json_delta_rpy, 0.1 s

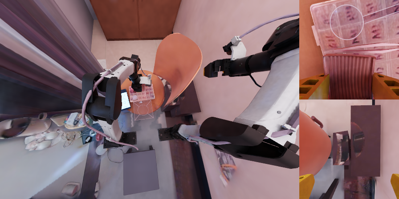R 278 -346 313, 46 1 -89, 1 -100 -1, 94. L 355 20 54, -6 -25 -97, -99 15 3, 47. Camera 63 15 631, 30 -9 -95, -11 -99 6

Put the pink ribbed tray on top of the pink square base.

{"left": {"position": {"x": -1.9, "y": 13.0, "z": 7.6}, "rotation": {"roll": 0.1, "pitch": 0.5, "yaw": 2.0}, "grip": 0.45}}
